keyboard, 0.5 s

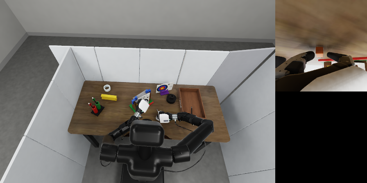R 195 1236 596, -30 65 70, -92 -1 -39, 28, tips -5 117 183, -5 164 178, -14 122 115, -33 124 111, -52 127 109. L 23 1111 650, -16 63 76, 75 -42 51, 18, tips 9 124 178, 7 161 174, 17 124 115, 36 124 110, 55 128 108. Camera 1253, -1 82 57, 100 1 0

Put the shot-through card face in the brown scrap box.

R> a17 r86 w9 i3 e25 j17 z6 L> x18
